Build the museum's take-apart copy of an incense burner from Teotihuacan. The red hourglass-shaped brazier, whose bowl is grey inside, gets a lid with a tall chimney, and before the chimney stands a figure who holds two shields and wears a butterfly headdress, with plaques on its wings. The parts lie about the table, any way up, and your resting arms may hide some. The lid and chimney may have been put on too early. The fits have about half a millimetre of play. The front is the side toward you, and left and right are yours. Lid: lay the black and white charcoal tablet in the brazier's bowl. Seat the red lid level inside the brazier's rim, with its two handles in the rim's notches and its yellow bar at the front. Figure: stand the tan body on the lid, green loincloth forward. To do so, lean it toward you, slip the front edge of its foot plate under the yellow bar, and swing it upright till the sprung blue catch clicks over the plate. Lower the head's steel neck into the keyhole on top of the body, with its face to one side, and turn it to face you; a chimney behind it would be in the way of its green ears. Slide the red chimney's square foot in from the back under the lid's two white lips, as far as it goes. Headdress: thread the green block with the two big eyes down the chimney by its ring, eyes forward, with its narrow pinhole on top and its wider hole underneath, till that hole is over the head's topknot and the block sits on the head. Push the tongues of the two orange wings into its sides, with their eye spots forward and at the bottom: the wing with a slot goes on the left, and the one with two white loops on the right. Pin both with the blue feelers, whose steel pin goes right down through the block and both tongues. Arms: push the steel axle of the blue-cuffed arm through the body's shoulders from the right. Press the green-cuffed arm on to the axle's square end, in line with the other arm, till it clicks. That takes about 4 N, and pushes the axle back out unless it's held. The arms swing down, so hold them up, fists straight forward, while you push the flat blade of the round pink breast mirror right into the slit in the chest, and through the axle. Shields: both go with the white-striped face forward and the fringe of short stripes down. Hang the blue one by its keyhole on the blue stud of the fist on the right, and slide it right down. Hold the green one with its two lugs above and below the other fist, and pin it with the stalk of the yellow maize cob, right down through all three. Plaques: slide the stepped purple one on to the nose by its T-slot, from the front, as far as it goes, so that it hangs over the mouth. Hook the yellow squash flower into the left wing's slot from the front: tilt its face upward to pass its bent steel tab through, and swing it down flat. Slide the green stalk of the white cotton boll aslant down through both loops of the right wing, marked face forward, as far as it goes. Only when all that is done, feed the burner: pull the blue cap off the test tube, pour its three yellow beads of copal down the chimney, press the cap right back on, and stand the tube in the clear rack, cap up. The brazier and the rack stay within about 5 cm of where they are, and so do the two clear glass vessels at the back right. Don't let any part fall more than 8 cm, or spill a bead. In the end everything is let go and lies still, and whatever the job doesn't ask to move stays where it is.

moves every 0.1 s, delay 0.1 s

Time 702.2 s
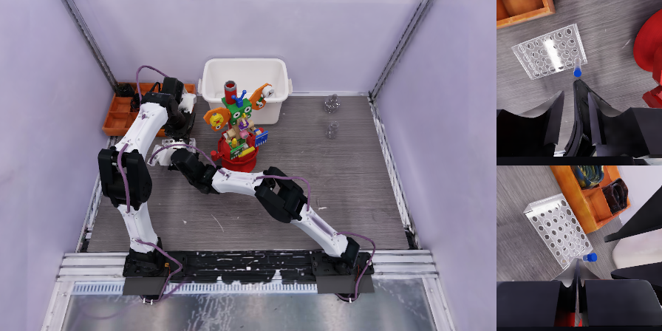C560 R440716393447531579546433558000 L442706395508594534597500475034

R486518515499500497500
R489518511498499497500
R495517505498499497500
R497514501499498497500
R498511499499498498500
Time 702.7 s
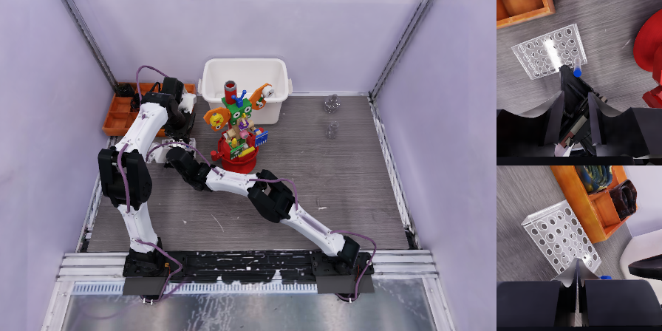C560 R436723398448532580547433557000 L442706395508594534597500475034

R498509499
R498507499 L502507502
R498506499 L503514504
R498504499 L503515504
R498504499 L503515506
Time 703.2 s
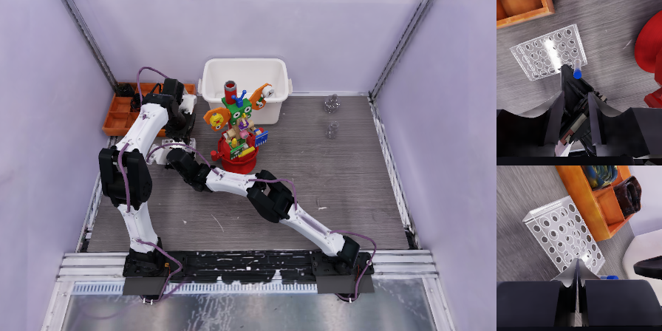C560 R436725398448532579546433558000 L442710396508594533597500475034

R498504499 L503511507
R498504500 L503509508
R498503500 L503507506
R499503500 L503507505
R499502499 L503507505
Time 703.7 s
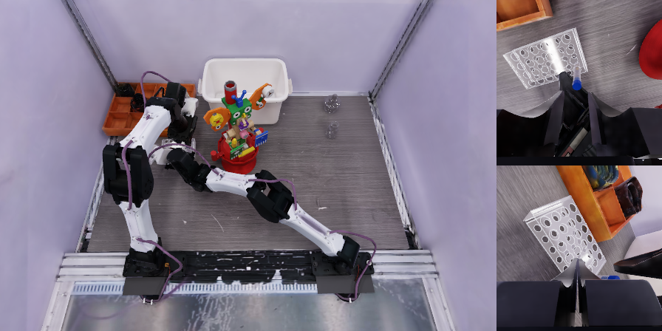C560 R435725399448532579546433558000 L443714397508594533597500475034

R499502499 L503505504
L503506504
L503506503
L503504502
L503503501
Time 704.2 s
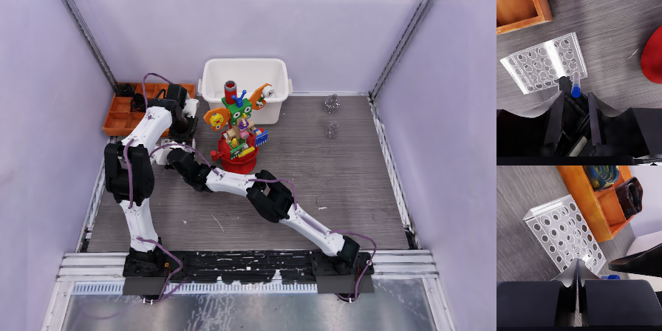C560 R435725399448532579546433558000 L443717398508594533597501475034

L503501501
L503500501
L502499501
L503499500
L503499500
L502499500
hold
